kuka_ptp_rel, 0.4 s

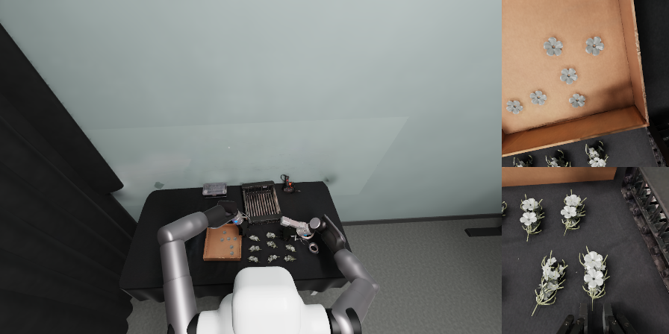R joints 39 41 -52 -68 20 6 59, 468 -141 32, 13 73 -67, 98 -19 -1, 15. L joints -98 16 129 -68 131 -14 54, 469 46 85, -7 -25 -97, 96 -27 0, 34. Camera -63 29 1277, 65 -1 -76, -3 -100 -1

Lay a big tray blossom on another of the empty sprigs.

R: PTP_REL {A1 -8.39, A2 8.35, A3 4.03, A4 -16.48, A5 4.99, A6 9.28, A7 -10.26}
R: GRIP(15.5)
L: PTP_REL {A1 -1.43, A2 4.37, A3 2.15, A4 -1.11, A5 3.44, A6 7.29, A7 2.21}
L: GRIP(34.5)
